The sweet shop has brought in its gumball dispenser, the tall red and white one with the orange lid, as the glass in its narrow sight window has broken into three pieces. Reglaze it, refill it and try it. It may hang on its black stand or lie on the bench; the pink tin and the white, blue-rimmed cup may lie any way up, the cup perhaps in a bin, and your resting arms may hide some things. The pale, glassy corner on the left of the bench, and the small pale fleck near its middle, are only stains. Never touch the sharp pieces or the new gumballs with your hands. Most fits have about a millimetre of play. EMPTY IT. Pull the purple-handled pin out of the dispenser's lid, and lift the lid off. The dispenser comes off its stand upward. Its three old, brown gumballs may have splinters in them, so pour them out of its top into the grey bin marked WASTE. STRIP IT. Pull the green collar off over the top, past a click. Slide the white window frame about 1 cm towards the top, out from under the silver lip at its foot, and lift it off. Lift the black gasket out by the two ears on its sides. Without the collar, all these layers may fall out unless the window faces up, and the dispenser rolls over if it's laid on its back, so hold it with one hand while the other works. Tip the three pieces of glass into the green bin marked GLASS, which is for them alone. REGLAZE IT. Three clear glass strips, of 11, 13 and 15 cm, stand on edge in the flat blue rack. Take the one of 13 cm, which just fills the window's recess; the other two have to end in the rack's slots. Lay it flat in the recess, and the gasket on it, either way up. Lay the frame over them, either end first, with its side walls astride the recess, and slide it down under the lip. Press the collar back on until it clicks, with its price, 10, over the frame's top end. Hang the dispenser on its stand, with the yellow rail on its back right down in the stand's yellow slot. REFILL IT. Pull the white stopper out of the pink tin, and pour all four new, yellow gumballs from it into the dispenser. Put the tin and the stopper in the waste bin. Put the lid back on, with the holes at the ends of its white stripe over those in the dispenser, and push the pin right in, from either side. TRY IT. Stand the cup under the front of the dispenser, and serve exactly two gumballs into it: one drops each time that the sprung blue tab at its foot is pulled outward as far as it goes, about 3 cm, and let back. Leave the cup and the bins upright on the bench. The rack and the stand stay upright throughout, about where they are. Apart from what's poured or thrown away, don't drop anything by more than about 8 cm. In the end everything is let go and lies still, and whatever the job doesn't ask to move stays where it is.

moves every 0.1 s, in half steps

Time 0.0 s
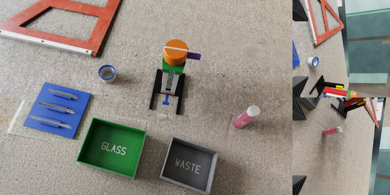C566 R610632253487560579599503514108e571642162 L396632308558527577579501439108e403650197

L509500504503502505500
L518500506507504513500
L537500512513508524500
L550500516519510531500
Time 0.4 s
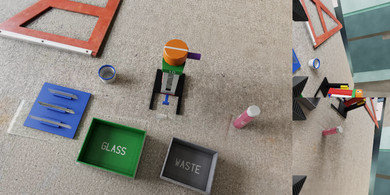C566 R610632253487560579599503514108e571642162 L401631310557529577576516437108e403650197

L572500521525516542496e492482473
L584500527529518549500e475474471
L596504527528520555494
L600502528531522559495
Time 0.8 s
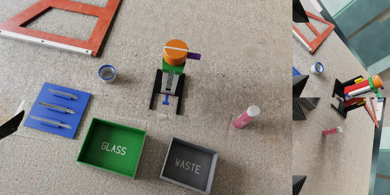C566 R610632253487560579599503514108e571642162 L416631316553534578556555438103e399647194

L604498529533524558495e445472502
L602498529535524556500e429466511
L604504525531524559500
L604500525533522558500
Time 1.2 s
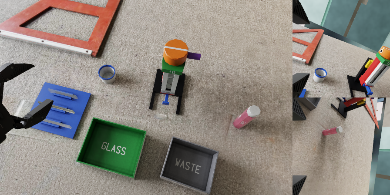C566 R610632253487560579599503514108e571642162 L435631323549537579515585450100e387642200

L605496524533524558495
L606496526533524556495
L606494528535524556493
L606496526533524556500
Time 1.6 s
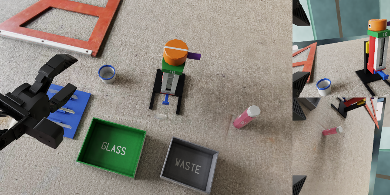C566 R610632253487560579599503514108e571642162 L454630330544537582470592474094e375638220

L605498524531522559500e477486652
L605498524533522558500e507492656
L608502516533524556500
L606508508533524558500
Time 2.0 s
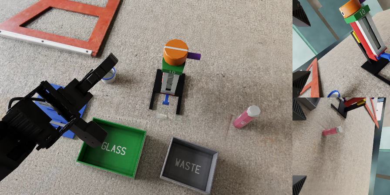C566 R610632253487560579599503514108e571642162 L473630335539535585431572502092e377637249

L607512495535522560500
L609516485535522558500
L610522470531522557500
L605524463530520555500
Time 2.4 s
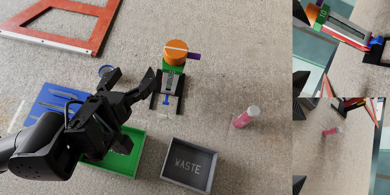C566 R610632253487560579599503514108e571642162 L494634332537531588410534526092e394642266

L594522463527520547500
L583522466523516542500
L567520488519508531500e577514524
L560522503513506524500
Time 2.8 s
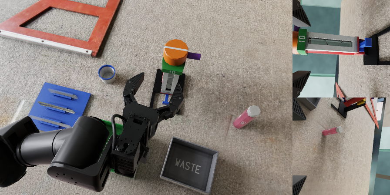C566 R610632253487560579599503514108e571642162 L509638328537527589407504537092e410645273

L539518520505498513500
L525512529501494504500
L510508520
L503504505
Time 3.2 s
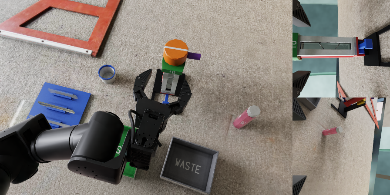C566 R610632253487560579599503514108e571642162 L513640332534527590406500535092e416645275

hold
hold
L509506514502494500500
L514514528502488500500
L519522541500482500500
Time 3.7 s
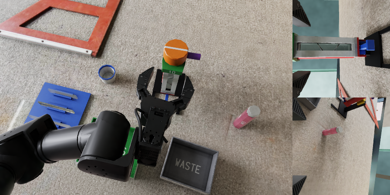C566 R610632253487560579599503514108e571642162 L515641336528526592404500529092e420646275

L519522549500480500500
L516518544500486500500
L508514535500490500500
L504508520500496500460
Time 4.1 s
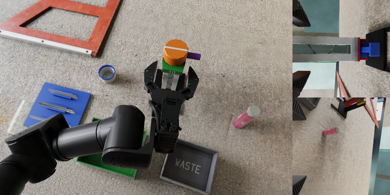C566 R610632253487560579599503514108e571642162 L517644344520525595402500520089e427646275

L502504508500500500460
L500500502500500500460
L498500500500500500470
L500500500500500500483
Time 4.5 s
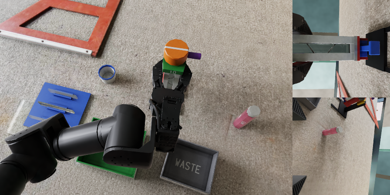C566 R610632253487560579599503514108e571642162 L517645344520525595402500520052e427646275

L500500500500500500486
L500500500500500500486
L500500500500500500486
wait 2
L500492502496500501490
L501484504492500502490
L501468504
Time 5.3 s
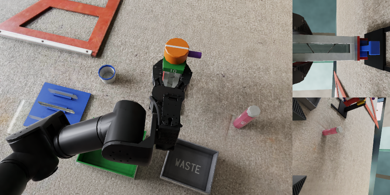C566 R610632253487560579599503514108e571642162 L517644344519530594402499521052e429645276

L501454504
L503442503
L501436504
L501434504
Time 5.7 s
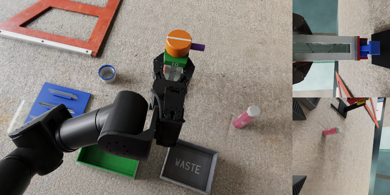C566 R610632253487560579599503514108e571642162 L518635344519530593402499521052e432642279

L501432504
L501444504
L499452504
L499472504e501482516
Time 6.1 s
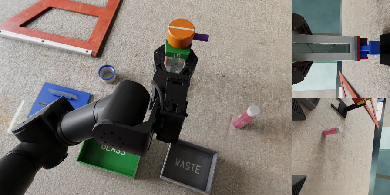C566 R610632253487560579599503514108e571642162 L518627344520530593402500521052e435639282

L499482504e499486513
L498492502
L500496500
L498494500
L498494502
L500494502
L498494502
L498494502
L498492502
L498492502
L500492502
L500494502
R496498517505496497500 L500494502497498495490
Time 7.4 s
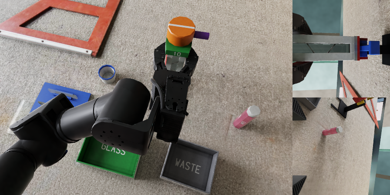C566 R610631253487560579599502514108e571643163 L518626344520530593402500521052e435638283

R491496535511492494500 L502494502491498488490
R482494567518484490488 L504494501485498477490
R475490591526478486488e484522528 L505496503482496471490
R466488608532472485480e482522530 L509494502473494461490e499504496
